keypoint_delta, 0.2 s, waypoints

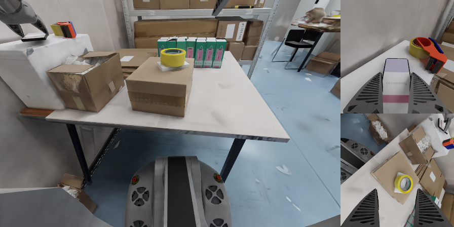R 99 -9 503, -42 84 34, -49 -53 69, 99. L -590 91 681, -42 59 69, 85 0 52, 75. Base. Camera 1162, -1 63 78, 100 2 0

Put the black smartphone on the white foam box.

R500500500503503497498498503 L491504498465500479535500520 B500500500
